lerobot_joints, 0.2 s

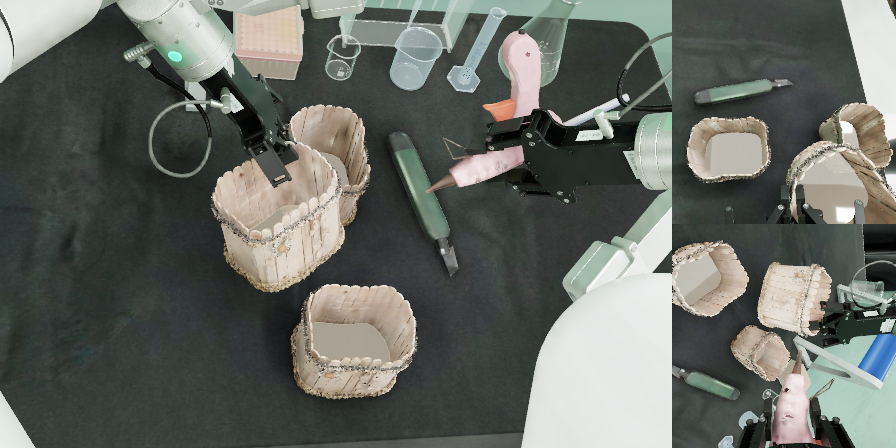R joints 85 72 -78 -125 -1 -6 52, 389 -96 283, 39 58 -72, 32 64 69, 34. L joints -100 30 117 -70 -63 16 -62, 464 64 177, -16 -60 -78, -98 0 19, 6. Camera -6 198 868, 48 -22 -85, -9 -98 20
{"right_j1.pos": 84.9, "right_j2.pos": 71.8, "right_j3.pos": -78.2, "right_j4.pos": -125.0, "right_j5.pos": -0.8, "right_j6.pos": -5.9, "right_j7.pos": 52.5, "right_grip.pos": 49, "left_j1.pos": -99.5, "left_j2.pos": 30.0, "left_j3.pos": 117.4, "left_j4.pos": -70.4, "left_j5.pos": -63.2, "left_j6.pos": 16.0, "left_j7.pos": -61.9, "left_grip.pos": 8}

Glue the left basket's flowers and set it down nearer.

{"right_j1.pos": 84.9, "right_j2.pos": 71.8, "right_j3.pos": -78.2, "right_j4.pos": -125.0, "right_j5.pos": -0.8, "right_j6.pos": -5.8, "right_j7.pos": 52.5, "right_grip.pos": 0, "left_j1.pos": -101.6, "left_j2.pos": 26.7, "left_j3.pos": 121.9, "left_j4.pos": -73.9, "left_j5.pos": -51.3, "left_j6.pos": 9.6, "left_j7.pos": -60.0, "left_grip.pos": 0}
